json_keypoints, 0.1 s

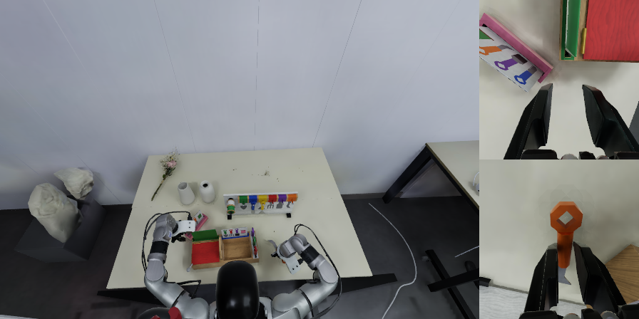R 245 -186 44, 16 6 -99, -47 88 -2, 14. L 319 249 115, 3 -23 -97, -100 -7 -1, 30. Camera -54 -19 1076, 65 0 -76, -4 -100 -3
{"right": {"points": [226.2, -193.2, 162.2, 253.0, -200.9, 44.3, 237.4, -171.3, 43.5]}, "left": {"points": [315.1, 276.8, 231.5, 293.8, 247.4, 114.5, 343.5, 251.0, 115.2]}}

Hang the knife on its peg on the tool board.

{"right": {"points": [226.6, -192.4, 164.2, 249.6, -192.0, 45.9, 240.3, -174.3, 45.9]}, "left": {"points": [314.8, 276.8, 231.7, 293.6, 247.2, 114.7, 343.4, 250.8, 115.4]}}
